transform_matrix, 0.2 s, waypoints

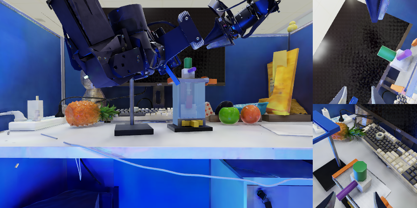R 535 -177 274, 53 74 -42, 81 -58 0, 40. L 450 -53 234, 84 -42 34, 9 -51 -86, 25. Camera -38 -13 99, 100 0 -2, 0 -100 -1
right matrix: 0.242 0.812 0.532 0.535 0.341 -0.584 0.737 -0.177 0.909 0.003 -0.418 0.274; gripper: 0.040
left matrix: -0.529 0.093 0.844 0.450 -0.755 -0.506 -0.418 -0.053 0.388 -0.858 0.337 0.234; gripper: 0.025

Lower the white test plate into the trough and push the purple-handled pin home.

right matrix: 0.242 0.812 0.532 0.535 0.341 -0.584 0.737 -0.177 0.908 0.003 -0.418 0.274
left matrix: -0.532 0.086 0.842 0.447 -0.754 -0.500 -0.426 -0.045 0.384 -0.862 0.331 0.240; gripper: 0.026
